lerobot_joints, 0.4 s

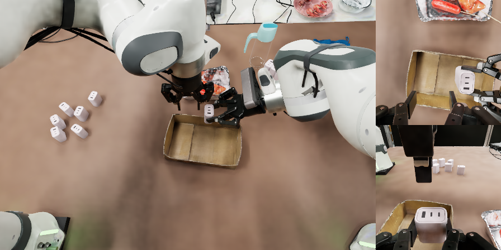R joints 104 35 -65 -135 123 111 -137, 374 -27 157, 0 88 -47, 100 0 0, 44. L joints -33 16 -22 -109 7 123 -60, 364 41 221, -1 0 -100, 3 -100 0, 54. Camera 7 0 782, 46 7 -89, 4 -100 -5
{"right_j1.pos": 104.0, "right_j2.pos": 34.7, "right_j3.pos": -64.8, "right_j4.pos": -135.0, "right_j5.pos": 122.8, "right_j6.pos": 110.9, "right_j7.pos": -136.6, "right_grip.pos": 49, "left_j1.pos": -33.5, "left_j2.pos": 15.9, "left_j3.pos": -21.9, "left_j4.pos": -109.1, "left_j5.pos": 6.8, "left_j6.pos": 122.7, "left_j7.pos": -59.6, "left_grip.pos": 61}

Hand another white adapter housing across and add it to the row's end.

{"right_j1.pos": 99.3, "right_j2.pos": 27.6, "right_j3.pos": -71.2, "right_j4.pos": -147.3, "right_j5.pos": 120.4, "right_j6.pos": 107.5, "right_j7.pos": -145.7, "right_grip.pos": 4, "left_j1.pos": -25.6, "left_j2.pos": -1.1, "left_j3.pos": -18.7, "left_j4.pos": -132.8, "left_j5.pos": -0.2, "left_j6.pos": 131.3, "left_j7.pos": -52.3, "left_grip.pos": 61}
